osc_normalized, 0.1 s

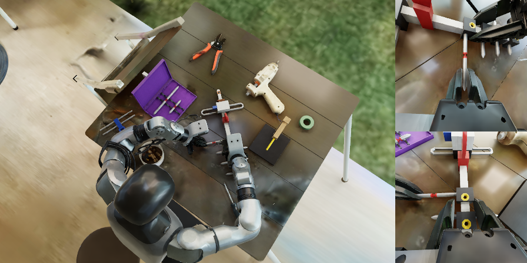R 375 -40 17, 48 54 -69, 74 -68 -2, 33. L 319 36 14, 36 -60 -71, -63 -72 29, 7. Camera 51 -151 1237, 23 19 -96, 61 -79 -1

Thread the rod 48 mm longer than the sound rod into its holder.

[0.000, 0.000, 0.000, 0.000, 0.000, 0.000, 0.21, 0.034, -0.029, 0.003, 0.004, 0.004, -0.001, 1.00]
